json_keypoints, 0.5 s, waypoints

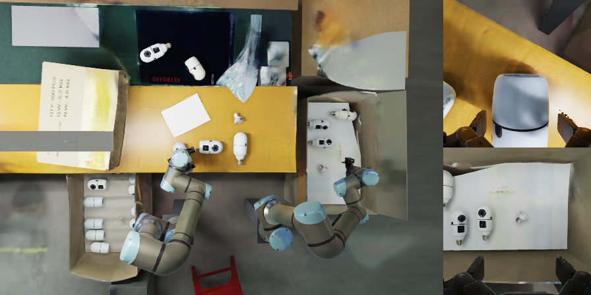R 307 -627 600, 0 1 -100, -100 1 0, 87. L 397 228 603, 0 0 -100, -46 89 0, 85. Camera 520 190 2660, -4 -8 -100, 0 -100 8
{"right": {"points": [307.6, -627.4, 719.9, 360.9, -627.0, 599.8, 253.7, -626.4, 600.0]}, "left": {"points": [397.4, 228.3, 723.0, 373.0, 275.1, 603.0, 421.3, 181.5, 602.9]}}

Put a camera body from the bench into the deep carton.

{"right": {"points": [307.4, -627.5, 719.8, 361.0, -627.2, 599.7, 253.4, -626.6, 599.9]}, "left": {"points": [396.6, 228.5, 709.9, 372.8, 273.6, 590.0, 419.2, 183.8, 589.7]}}
